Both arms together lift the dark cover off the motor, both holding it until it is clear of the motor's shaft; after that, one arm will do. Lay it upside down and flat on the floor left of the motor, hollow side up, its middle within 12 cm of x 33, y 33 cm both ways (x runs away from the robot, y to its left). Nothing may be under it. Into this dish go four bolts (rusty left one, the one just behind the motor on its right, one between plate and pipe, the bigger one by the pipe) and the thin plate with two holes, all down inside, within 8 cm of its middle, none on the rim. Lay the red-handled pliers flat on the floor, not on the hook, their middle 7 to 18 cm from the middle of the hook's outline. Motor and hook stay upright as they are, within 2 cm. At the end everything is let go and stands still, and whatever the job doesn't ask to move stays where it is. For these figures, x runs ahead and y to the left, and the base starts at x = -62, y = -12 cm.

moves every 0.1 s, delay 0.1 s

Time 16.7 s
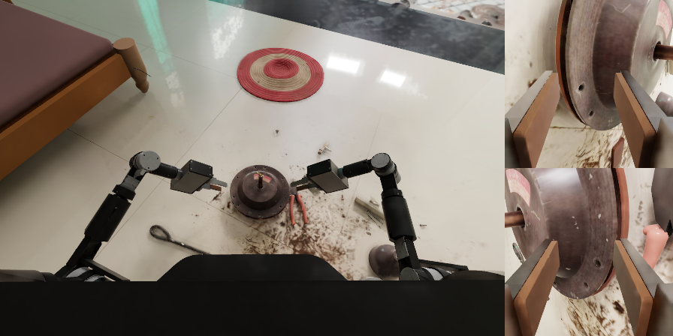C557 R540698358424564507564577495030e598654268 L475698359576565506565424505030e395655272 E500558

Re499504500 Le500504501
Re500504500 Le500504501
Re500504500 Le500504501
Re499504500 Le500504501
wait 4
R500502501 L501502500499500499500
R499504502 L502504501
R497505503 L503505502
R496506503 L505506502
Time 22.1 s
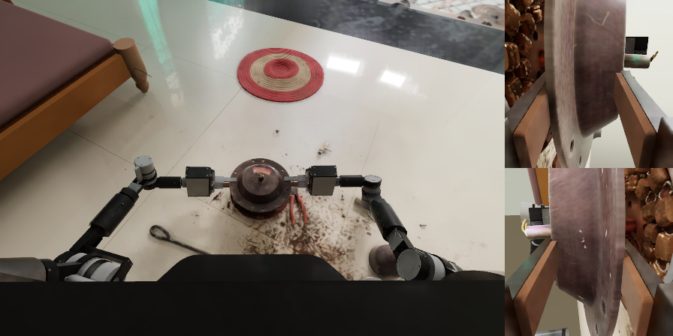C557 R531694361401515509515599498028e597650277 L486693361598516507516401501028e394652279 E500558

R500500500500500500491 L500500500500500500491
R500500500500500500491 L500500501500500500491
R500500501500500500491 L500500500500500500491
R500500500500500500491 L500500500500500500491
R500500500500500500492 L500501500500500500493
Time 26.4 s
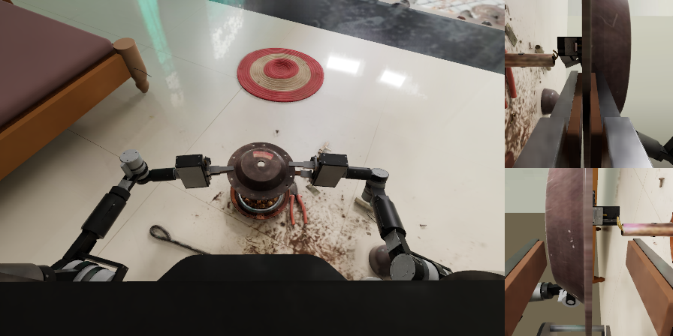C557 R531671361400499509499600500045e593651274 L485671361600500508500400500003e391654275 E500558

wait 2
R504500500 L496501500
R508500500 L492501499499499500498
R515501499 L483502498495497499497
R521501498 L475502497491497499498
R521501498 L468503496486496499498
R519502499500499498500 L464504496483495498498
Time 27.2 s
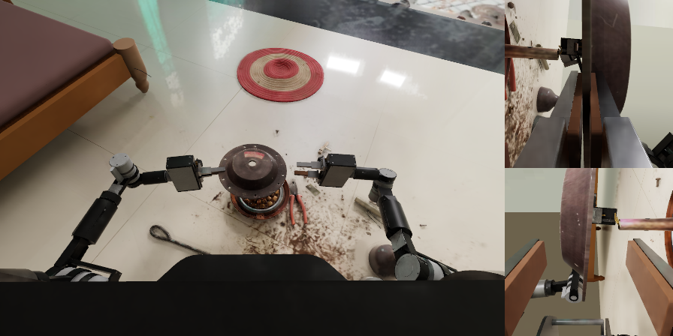C557 R540671360400499509499600501045e598651275 L474671361599500513498401514003e385655269 E500558

R513504500501496494500 L463504496478495497498
R508505501503494491500 L463504496474495496498
R507507502504491487500 L463504495471495495497
R508510502505489483500 L463504495467495495498
R509510503507489482500 L463504495464495495498
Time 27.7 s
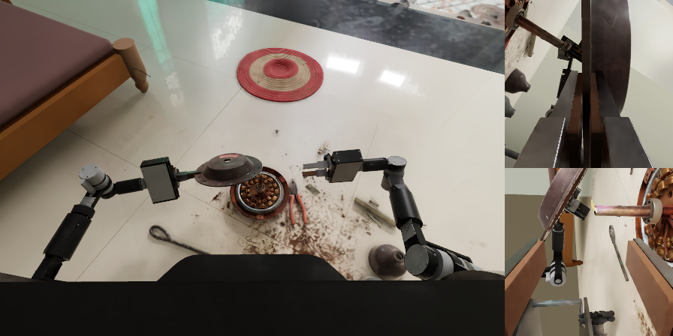C557 R545674360401516498516598506045e604649281 L456673359598501521489419557003e374657260 E500558

R509510503507488481500 L463504496462494494498
R510510503507488480500 L463505496461494493498
R510510503507489480500 L463505495461493492498e480498484
R510510503507490480500 L463508495461492492498e482498483
R509509503508490480500 L465511496461492491498
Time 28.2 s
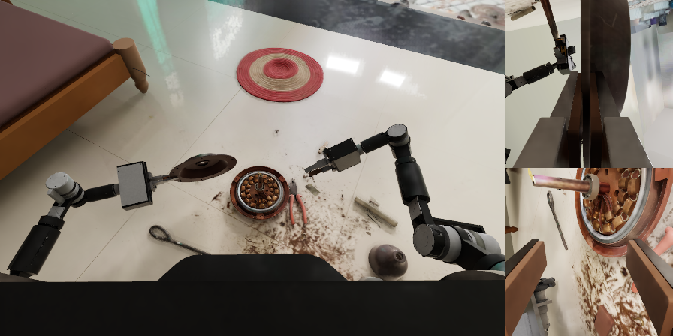C557 R550681361420556481551582527045e609643292 L433676357595509531470491595003e360655250 E500558

R509510503508491480500 L466514496461491490498
R510510504508491480500 L466517496461491490498
R510510503508492480500 L466517495462490489498
R509510503509492480500 L466517496462489488498
R509509503509493480500 L467517495462489487498
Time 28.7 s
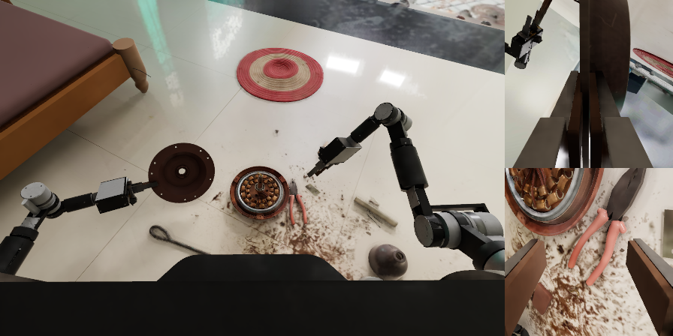C557 R556686363452585481571551548045e609640297 L415684354590516540460564565003e348651243 E500558

R509509503509494480500 L467517496462489487498
R509510503509494481500 L466517496466489487497e484493493
R509509503510494480500 L466516496469488487497e483491493
R507511503509495483500 L471518496476490489498
R506513502508496486500 L474520496483493492498
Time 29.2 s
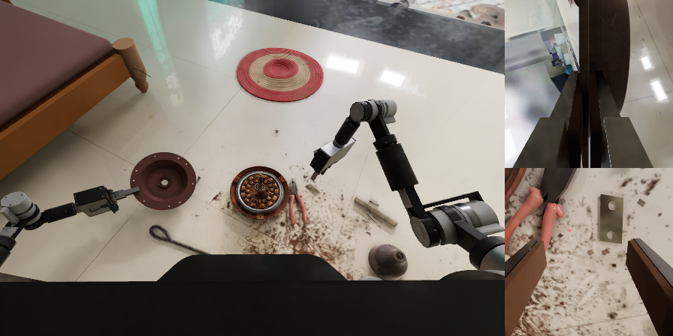C557 R561692365488599494577513563045e607640297 L397694352586521547473596505003e339647240 E500558

R505518501505497490500 L482519498489495495498e486492505
R502522500503498494500 L489519499495497498498e486492508
R501523499501500497500 L495517499
R500524499 L499513500
R500519499 L500507501
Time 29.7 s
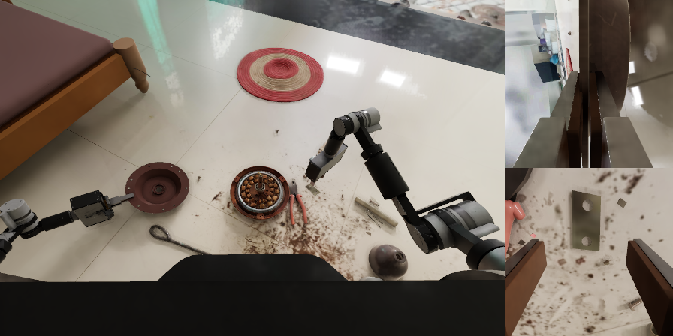C557 R563703366499600500576501565045e606642295 L391703351584522549478597494003e334644242 E500558

R500513499 L500503501e488493507
R500507499 Le484490506
R500503499 L500502499
hold
hold
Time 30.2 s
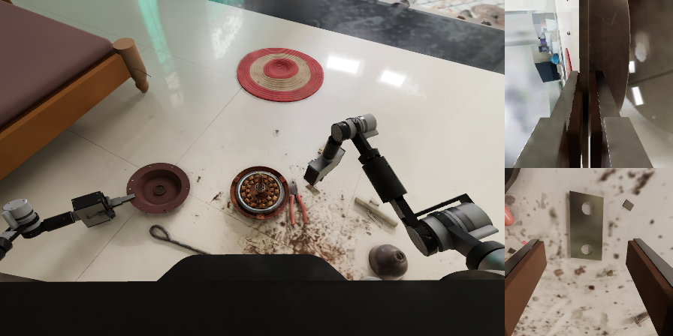C557 R563706365499600499576501565045e605643294 L392703351584522549478597494003e332642243 E500558

hold
hold
L500501500500500500540
L500501500500500501540
L500502500499500501540e489492504
L500503499498500501532e486490506
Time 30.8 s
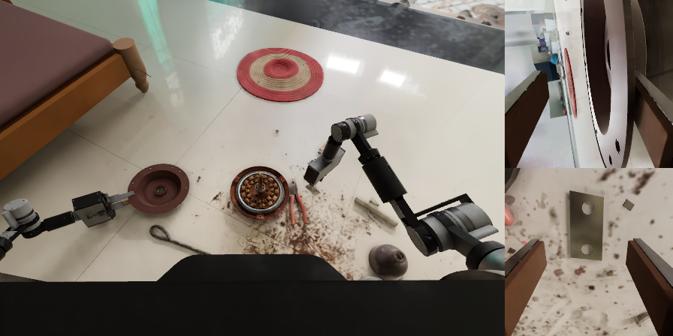C557 R563706365499600499576501565045e605643294 L392704352584523549478597493057e331642244 E500558

L499503499499501503517
L500504500499500503500
L500504500498500502500
L500504499498500502500e484487508
L500504500498500503500e482485509
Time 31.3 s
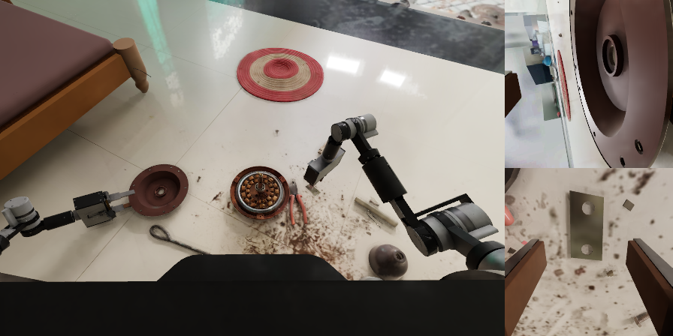C557 R563706365499600499576501565045e605643294 L392705352583527548474596491074e326638245 E500558

L499505499498500503500
L496504498
L494504495499500502500e486487505
L487503492e481483504
L481502488
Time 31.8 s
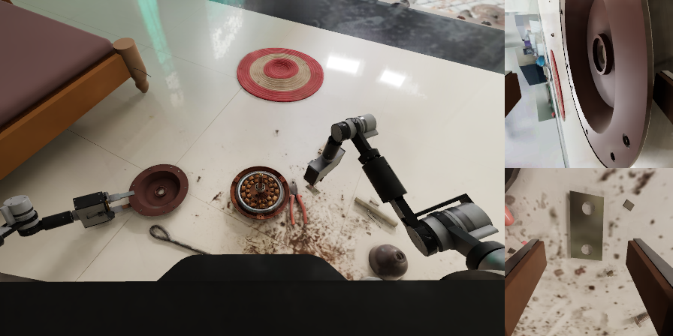C557 R563706365499600499576501565045e605643294 L389706350582531548470595490074e320632247 E500558

L480495488
L480488489
L485482491
L491477494e475471498
L495482496e478473503
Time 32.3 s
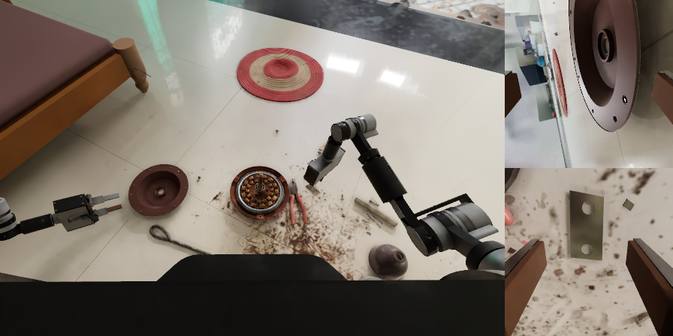C557 R563706365499600499576501565045e605643294 L380697345582531548470595490074e312625243 E500558

L497489497
L499496498
L500501499
L500502499
L500502499
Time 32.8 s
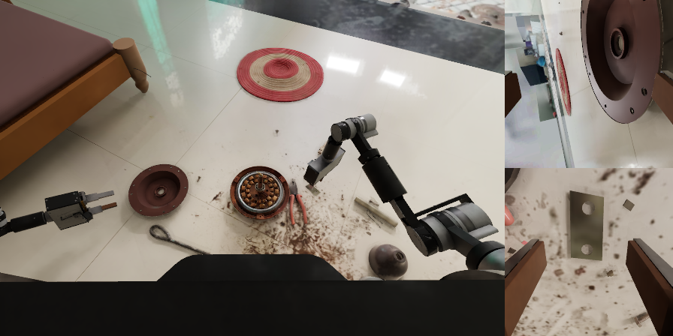C557 R563706365499600499576501565045e605643294 L380694345582531548470595490074e308619243 E500558

L500502499
L500502499
L500502499
hold
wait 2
L503500502503503503460
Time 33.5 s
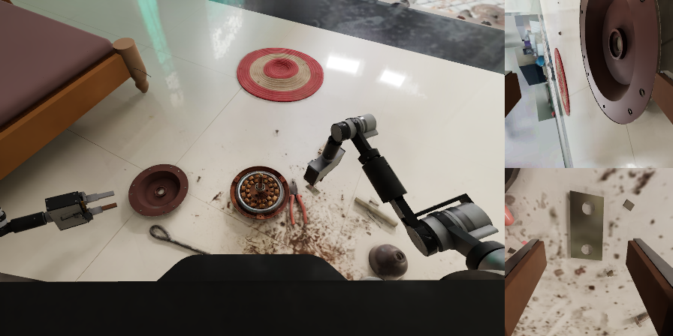C557 R563706365499600499576501565045e605643294 L380694345582532548470595489074e307619244 E500558

L506498503506506505460
L512495506513512508475
L518494509519517512488
L523493513524522514495
L526493514528525515500
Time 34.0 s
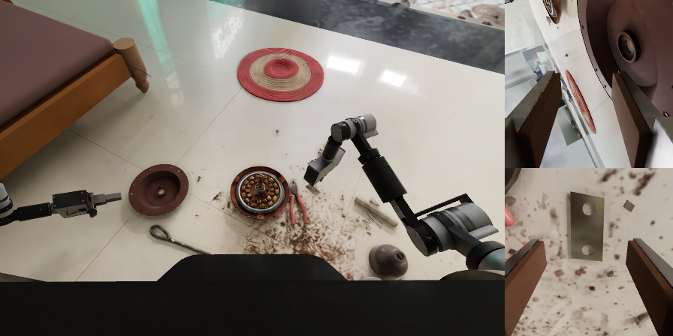C557 R563706365499600499576501565045e605643294 L386693347586535536456587521028e309619251 E500558

L527496516528526515500
L527499515527526515500
L527500516527527515500
L528500516527528514500
L528500517526528513500
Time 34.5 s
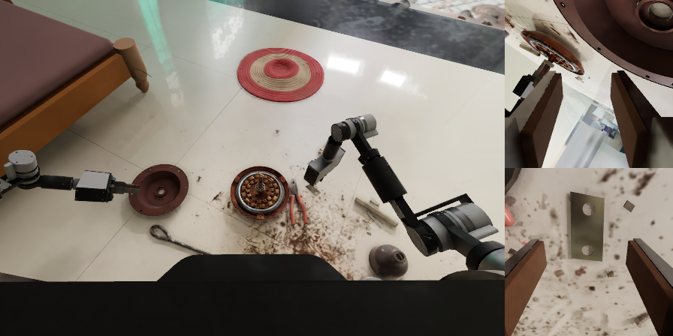C557 R563707365499600499576501565045e605643294 L401692354587548511464546581027e317622270 E500558

L528501516525528513500
L528501516525529512500
L528501515524530512500
L528501516523531513500
L527501516522531512500e533497537
